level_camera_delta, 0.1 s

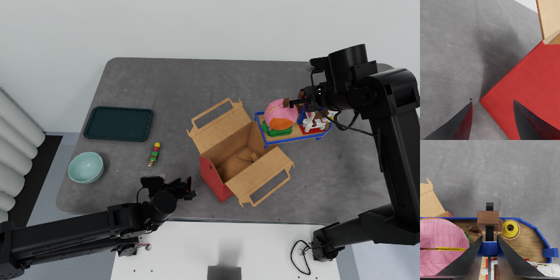R 256 508 441, -10 77 63, 98 -1 17, 12. L -89 754 319, 40 45 80, 86 -49 -15, 37. Camera 872, -1 85 53, 100 1 0

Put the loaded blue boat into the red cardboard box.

R528495506502510502488 L515488492503499483499
